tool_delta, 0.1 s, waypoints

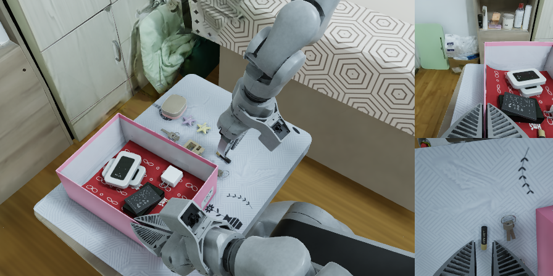R 51 737 563, -19 97 18, -69 0 -73, 23. L -128 686 338, -72 52 46, 54 0 84, 4. Camera 787, 0 78 63, 100 0 0

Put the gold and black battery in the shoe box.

R501500517500500500501 L501500500500500499496
